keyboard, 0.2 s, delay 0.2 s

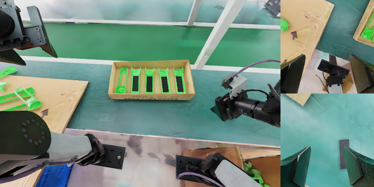R 325 459 187, -27 72 64, 84 -14 52, 64. L -308 237 253, -14 89 43, 95 0 31, 87. Camera 549, -2 88 47, 100 2 0

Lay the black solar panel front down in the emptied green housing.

R> d21 f6 s5 i1 q1 l1
